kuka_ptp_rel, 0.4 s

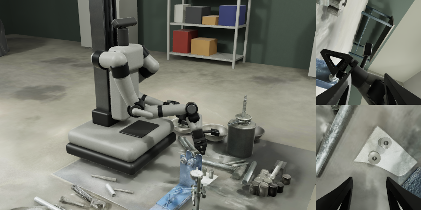R joints -1 -12 -28 -88 -20 82 -12, 503 36 144, 23 12 -96, 50 -87 1, 44. L joints 53 18 14 -133 122 30 3, 392 168 248, 94 -34 -5, 17 36 92, 44. Torso joints 43. Base. Camera 1065 -1357 947, -48 80 -34, 86 52 0

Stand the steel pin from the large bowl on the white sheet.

R: PTP_REL {A1 0.11, A2 0.09, A3 -0.08, A4 -0.11, A5 0.07, A6 0.08, A7 -0.21}
R: GRIP(44.9)
L: GRIP(44.8)
